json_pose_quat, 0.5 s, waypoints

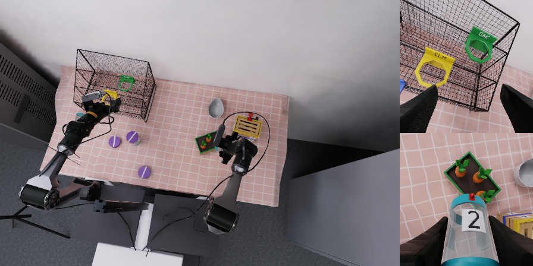R 259 -286 178, 20 28 -94, 96 -22 14, 48. L 372 238 242, 77 -12 -63, 17 -91 37, 80. Camera -6 -209 1212, 29 4 -96, 14 -99 1
{"right": {"position": [0.259, -0.286, 0.178], "rotation": [0.045, -0.762, -0.622, -0.171], "gripper": 0.048}, "left": {"position": [0.372, 0.238, 0.242], "rotation": [0.138, 0.889, 0.158, 0.406], "gripper": 0.080}}

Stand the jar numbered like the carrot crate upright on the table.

{"right": {"position": [0.294, -0.116, 0.283], "rotation": [0.213, -0.698, -0.583, -0.357], "gripper": 0.002}, "left": {"position": [0.338, 0.136, 0.282], "rotation": [0.407, 0.754, 0.234, 0.459], "gripper": 0.081}}
